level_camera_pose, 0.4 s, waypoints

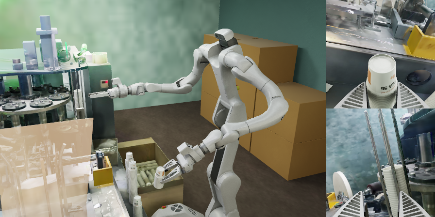R -469 621 1948, -92 3 -40, -39 16 91, 58. L -9 844 1327, -83 54 -17, -33 -22 92, 49. Base. Camera 1132, 0 34 94, 100 0 0
R383655737408503460461516591058 L498711582417554483467478592049 B500500500

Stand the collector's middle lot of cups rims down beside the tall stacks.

R380657743407501462462500593058 L502727580421557478469494595047
